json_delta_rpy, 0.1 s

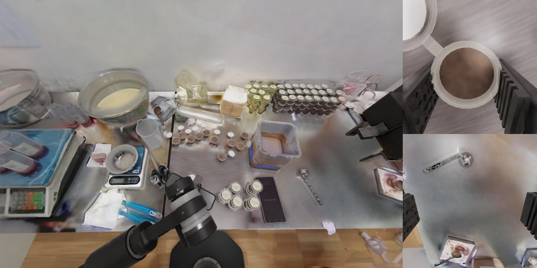R 489 -424 240, 0 0 -100, 100 -5 0, 80. L 397 63 52, 15 -7 -99, -47 -88 -1, 36. Camera 293 46 631, 52 -1 -85, -1 -100 1

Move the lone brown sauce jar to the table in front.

{"left": {"position": {"x": 0.0, "y": -0.5, "z": 0.9}, "grip": 0.32}}
